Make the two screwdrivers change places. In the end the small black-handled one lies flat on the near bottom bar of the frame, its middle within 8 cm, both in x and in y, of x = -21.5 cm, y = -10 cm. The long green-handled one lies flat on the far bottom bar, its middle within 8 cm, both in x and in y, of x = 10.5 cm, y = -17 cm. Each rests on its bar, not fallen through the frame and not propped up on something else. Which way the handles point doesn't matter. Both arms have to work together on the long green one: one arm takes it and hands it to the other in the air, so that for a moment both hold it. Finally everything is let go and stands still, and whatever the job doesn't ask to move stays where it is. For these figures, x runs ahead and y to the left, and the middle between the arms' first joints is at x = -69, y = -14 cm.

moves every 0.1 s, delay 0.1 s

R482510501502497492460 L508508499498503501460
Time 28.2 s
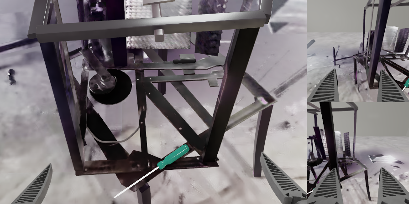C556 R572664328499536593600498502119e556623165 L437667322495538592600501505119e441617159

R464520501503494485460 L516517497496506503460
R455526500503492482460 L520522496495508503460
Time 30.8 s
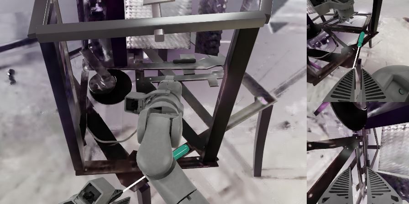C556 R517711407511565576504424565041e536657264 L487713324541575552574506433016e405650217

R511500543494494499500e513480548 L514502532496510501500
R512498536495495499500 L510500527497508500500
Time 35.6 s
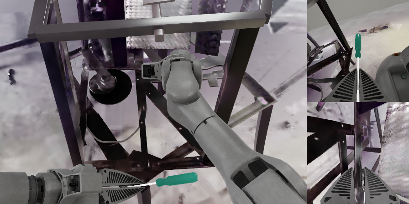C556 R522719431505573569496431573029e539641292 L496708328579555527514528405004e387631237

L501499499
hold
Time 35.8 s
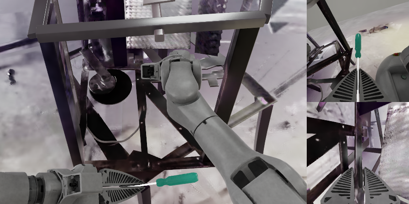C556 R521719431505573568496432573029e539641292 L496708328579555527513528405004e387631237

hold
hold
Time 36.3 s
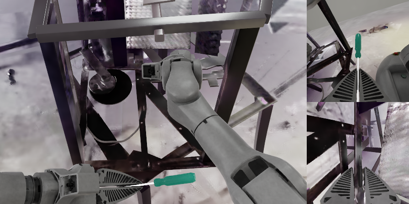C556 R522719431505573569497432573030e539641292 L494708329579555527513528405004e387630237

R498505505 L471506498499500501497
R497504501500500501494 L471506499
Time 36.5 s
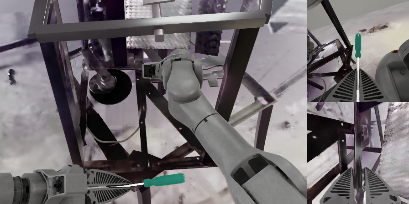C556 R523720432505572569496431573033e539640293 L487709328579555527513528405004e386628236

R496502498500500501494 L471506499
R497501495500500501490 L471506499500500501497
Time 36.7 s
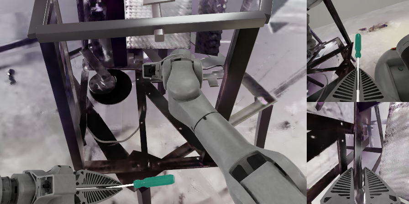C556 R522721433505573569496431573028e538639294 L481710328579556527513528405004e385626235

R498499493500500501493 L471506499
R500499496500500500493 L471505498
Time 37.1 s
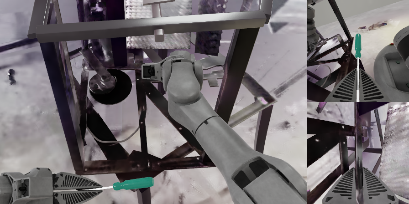C556 R521720431504573568498432573019e539641292 L469712328578556527512529405004e384623234

R501500500500499499492 L471505500
R501496499500500499491 L471505500
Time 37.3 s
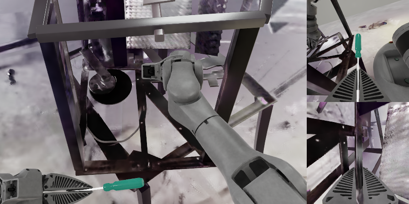C556 R521720431504573568497432573017e540641292 L463713327577557527513528405004e383622234

R501493498501500499492 L471504501500500501497
R500486491501500499488 L471502503
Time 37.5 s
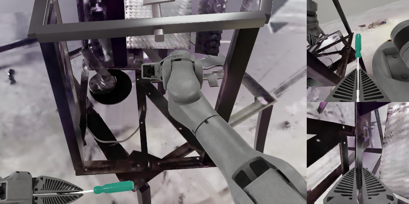C556 R521719431504573568497432573013e540642292 L457715326577558527512527405004e383622234

R501487481499500499489 L473502502
R502493485500500499489e515515490 L483501503
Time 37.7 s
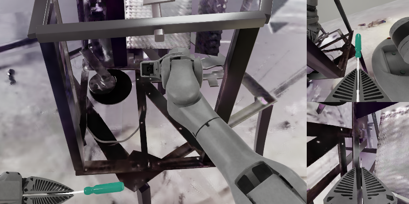C556 R521715429504573569497431573012e542644290 L451716326577558526512528405004e383621235

R503495487501500499490 L494499503
R503495487502500500490 L500498502
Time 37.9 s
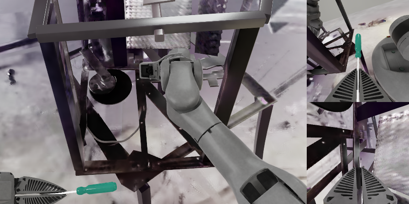C556 R520713427504572569497431572012e545647288 L448716327577559527512528405004e383622235

R502495487 L501499501
R502498488501501499490 L501499501
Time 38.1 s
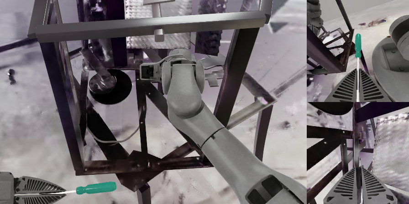C556 R520711425504571571497430571012e547650286 L448716327577558527512528405004e383622235

R502497491 L502499501
R501498492501500499490 L502499501
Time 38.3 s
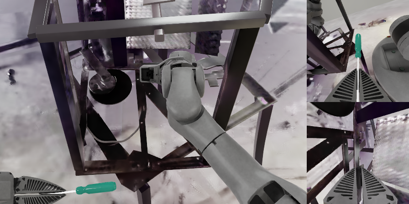C556 R521710423504570571497429570012e549651284 L448716327577558527512528405004e383622235

R502499493 Le498495502
R502500493501500499490 Le498494503
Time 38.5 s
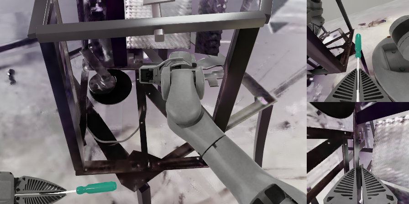C556 R520709422504570572497428570012e549652283 L448716327577558527512528405004e383622235

R502499494 L498499501
R501500493501500500490
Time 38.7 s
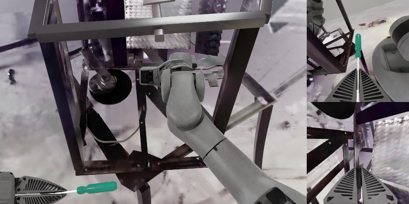C556 R521708421504569572497428569012e550653282 L449716327577558527512528405004e383621236

R502500495
R502502496
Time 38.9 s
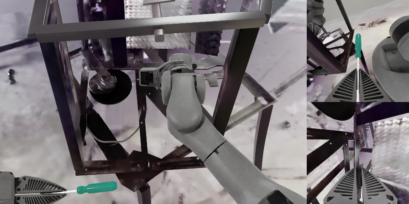C556 R520707420504568573497427568012e551654281 L449716327577558527512528405004e383621236

R503502498
R502502498
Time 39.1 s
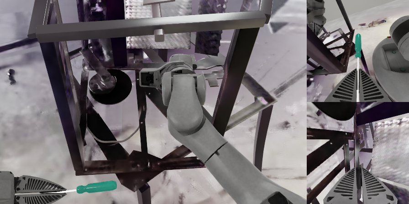C556 R520707420504568573497427568012e551654281 L448716327577558527512528405004e383620236

R502502498
R502502499
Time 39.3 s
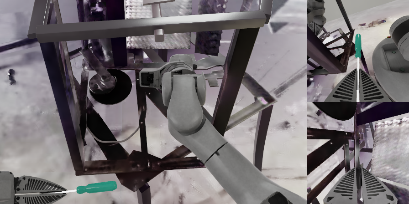C556 R521707420504568573497427568012e551654280 L448716327577558527512528405004e383620236

R501501499
hold
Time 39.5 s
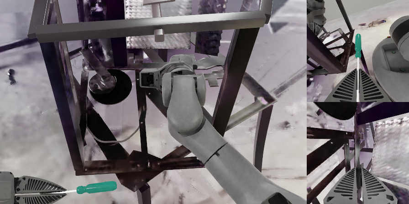C556 R521708420504568573497427568012e551654280 L448716327577558527512528405004e383620236

hold
hold
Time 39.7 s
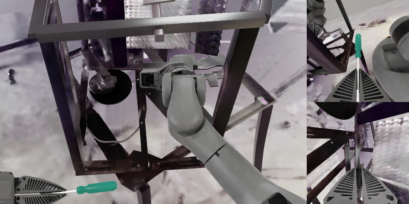C556 R521708419504568573497427568012e551654280 L448716327577558527512528405004e383620236

hold
R490500481503501500490
R480499463506501500490
R475504450505501500490
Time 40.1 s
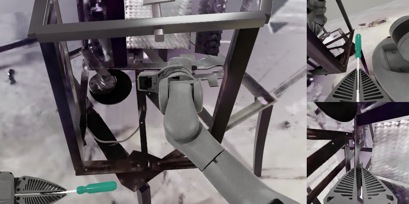C556 R519706415505565576497424565012e551657276 L448716327577558527512528405004e383620236

R480505449504501500490
R483505448
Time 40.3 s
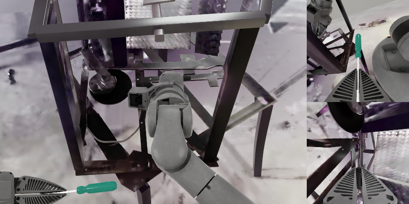C556 R515706408506563578497422563012e551660270 L448716327577558527512528405004e383620236

R487505447
R490505447
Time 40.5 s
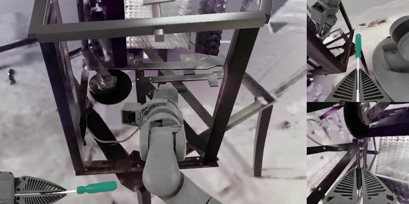C556 R511706395506561579497421561012e552663261 L448716327577558527512528405004e383620236

R491505447
R491505446
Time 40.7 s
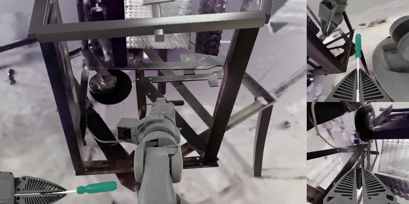C556 R509707384506561579497421561012e554665254 L448716327577558527512528405004e383620236

R491505446e496505453
R492507446e493502448
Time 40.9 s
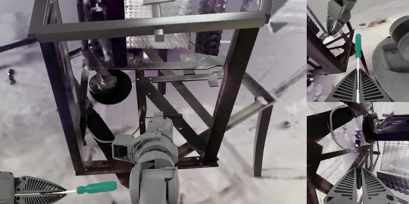C556 R508706374506561579497421561012e555667246 L448716327577558527512528405004e383620236

R489512444
R491521447494498501490
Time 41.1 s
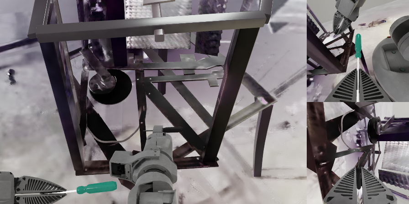C556 R507707364506561579497421561012e554667237 L448716327577558527512528405004e383620236

R496527451492498501490e497495459
R499523471495499500490e493495468
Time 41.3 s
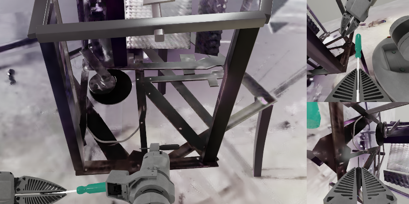C556 R505712354505564577497423564012e554667229 L448716327577558527512528405004e383620236

R497520487
R499513499
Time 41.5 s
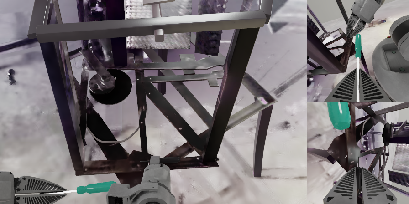C556 R505716349505566575496425566012e554666223 L448716327577558527512528405004e383620236

R500510501
R500507501e494498495
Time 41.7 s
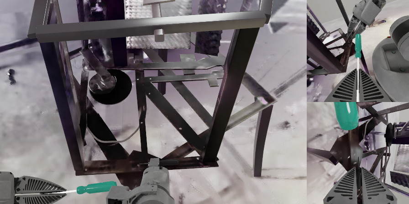C556 R505718348504566575496425566012e553666223 L448716327577558527512528405004e383620236

R500505501e493498494
R497504498499500500514
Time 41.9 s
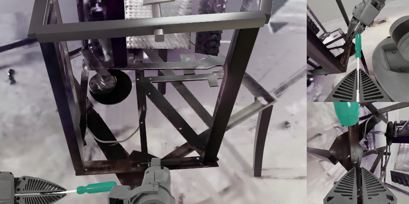C556 R506719349505566575497425566012e552665222 L448716327577558527512528405004e383620236

R499502499499500500508
R500496498500500500506
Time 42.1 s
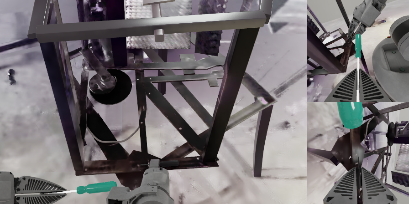C556 R505719348505566575497426567016e552665221 L448716327577558527512528405004e383620236

R500492495
R498480481504500494517
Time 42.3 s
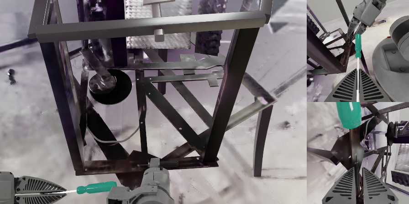C556 R506718348505566575497425566019e551665221 L448716327577558527512528405004e383620236

R497469467509500487517e480484460
R496476461509501487510e475478453
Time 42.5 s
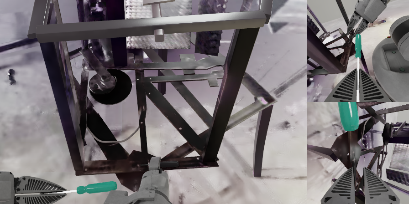C556 R506711345510561579492422562031e550663216 L448716327577558527512528405004e383620236

R494487459506501489500
R497490464506502490500
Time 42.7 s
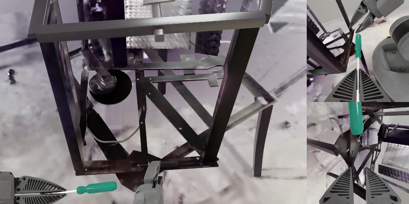C556 R506706337516554583484419556036e546659207 L448716327577558527512528405004e383620236

R499495480503501495500e493491486 Le499497501
R499495482503501495500e492490486
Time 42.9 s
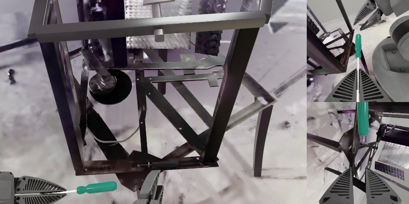C556 R506704332520549585480417553036e544657203 L448716327577558527512528405004e383620236

R499494489503500496500e497496494 Le499498500
R497501493e503503503 Le500499499
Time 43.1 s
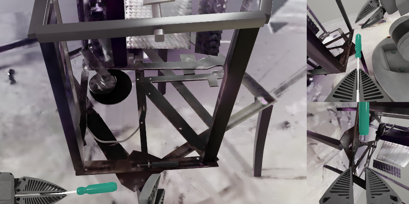C556 R506703328522546586478417551036e543655200 L448716327577558527512528405004e382620237

R500497494502500497500 L520498504
R501494497503501497500e501502504 L521498504e500501499
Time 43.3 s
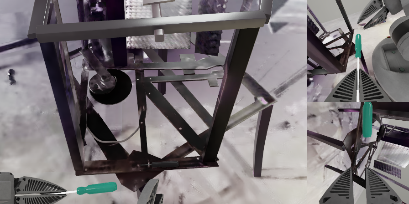C556 R506703326523546586476417551036e543655200 L450716327577558527512528405004e382620237

R499496491502501497500 L530499503
R500495496e501501502 L520501502e501502500
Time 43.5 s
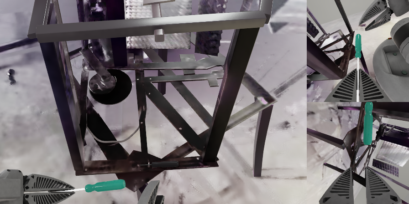C556 R506702325525544586475417549036e543655200 L455715328577558527512528405004e383620237

R498499495501500499500 L530499503
R500497497502500498500 L541500505
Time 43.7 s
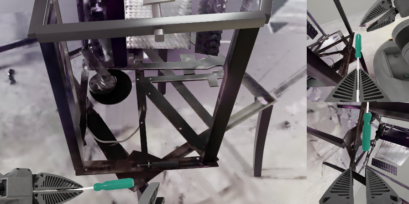C556 R506701323525543587474417549036e543655200 L460715329577558527512528405004e383621237

R500497499 L547498506
L543498507
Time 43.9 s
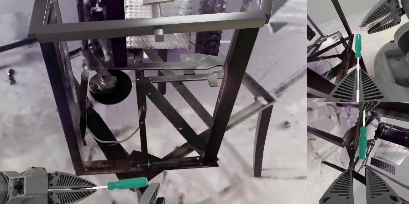C556 R506701323526541587473416548036e543655200 L469715330577558527512528405004e384623238

L537497506
L533497506
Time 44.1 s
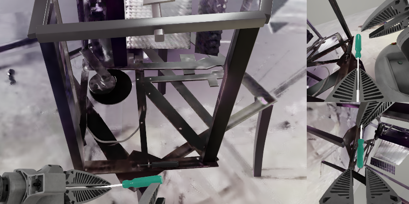C556 R506701323526541587473416548036e543655200 L477715331577558527512528405004e385626239

L527498504
L522498504
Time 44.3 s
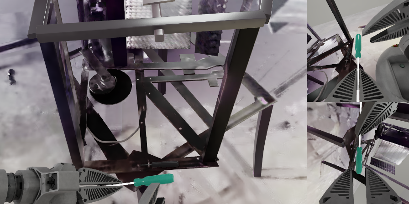C556 R506701323526541587473416548036e543655200 L483714332577558527512528405004e386628240

L514499503
L509500502
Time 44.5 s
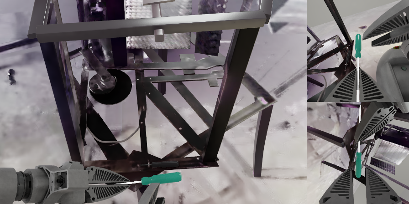C556 R506701323526541587473416548036e543655200 L487714332577558527512528405004e387629241

L504501501
L502501501
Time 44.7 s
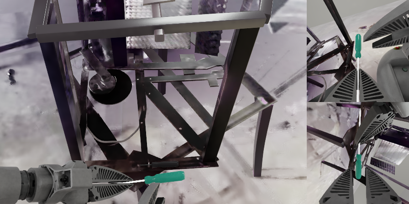C556 R506700323526541587473416547036e543655200 L489714333577558527512528405004e387630241

hold
hold
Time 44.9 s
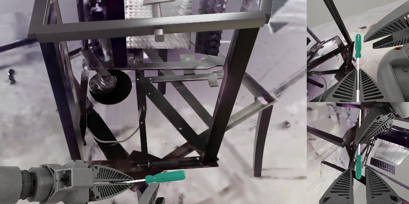C556 R506700323526541587473416547036e543655200 L489713333577558527512528405004e387630241

L500502499
L500502499
hold
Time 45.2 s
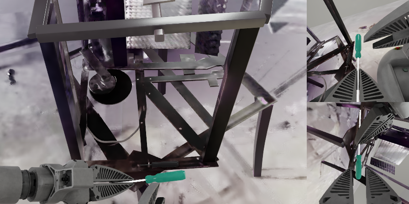C556 R506700323526541587473416547036e543655200 L489714333577558527512528405004e387630241

hold
hold
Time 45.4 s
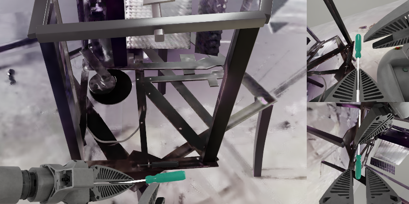C556 R506700323526541587473416547036e543655200 L489714333577558527512528405004e387630241

hold
R502506512499499503500
R505512525499498505500
R506510527501498503500e505507510
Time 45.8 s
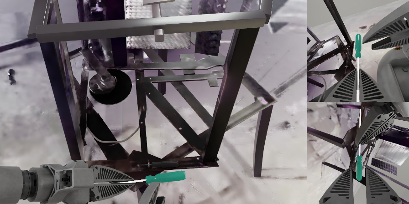C556 R507703325525543587475416549036e544656202 L489714333577558527512528405004e387630241

R505506522e496501504
R502508510499500501491
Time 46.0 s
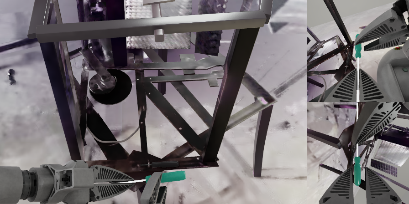C556 R508704331523541588475415546036e546658204 L489714333577558527512528405004e387630241

R501507506498500501490
R501504505499500501479
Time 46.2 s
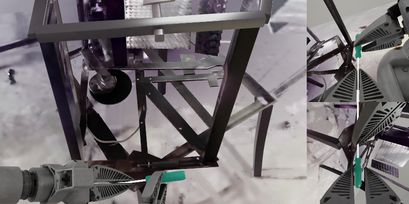C556 R508705333522542588475415547028e545658204 L489714333577558527512528405004e387630241

R502502503500501500484
R502501502500501500492e497499499
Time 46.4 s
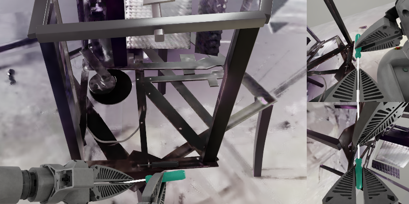C556 R508706333522543588475415548018e545658205 L489714333577558527512528405004e387630241

R502501502500500500492
R502501501500500500492
